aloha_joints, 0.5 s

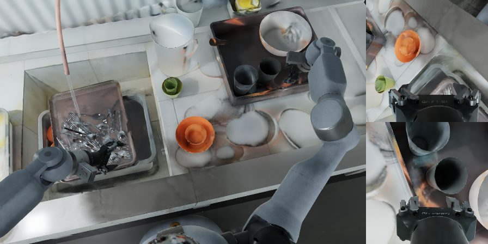R joints -141 -40 59 36 50 8 -56, 599 -661 185, 31 -2 -95, 87 -39 30, 61. L joints 117 25 -68 -120 -19 -6 40, 408 119 249, 19 -54 -82, -62 58 -53, 90. Camera 75 -30 1253, 37 -10 -92, -27 -96 0
[2.036, 0.436, -1.189, -2.095, -0.328, -0.101, 0.692, 0.89, -2.460, -0.702, 1.025, 0.633, 0.879, 0.142, -0.970, 0.60]

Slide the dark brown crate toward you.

[2.036, 0.436, -1.189, -2.095, -0.328, -0.101, 0.692, 0.89, -2.483, -0.733, 0.944, 0.669, 0.740, 0.238, -0.890, 0.61]
